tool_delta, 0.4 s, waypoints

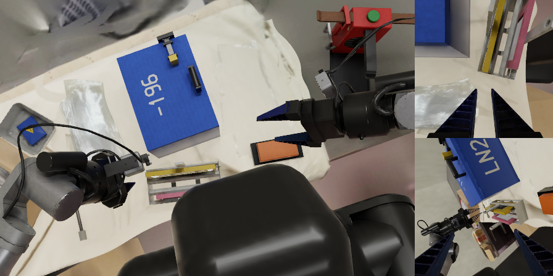R 134 895 172, -86 51 4, 48 83 -28, 99. L -182 1017 75, 41 90 14, 36 -2 -93, 25. Camera 1110, 0 99 17, 100 0 0

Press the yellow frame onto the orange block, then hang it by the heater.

R500500500500500500501 L539503505490505527499
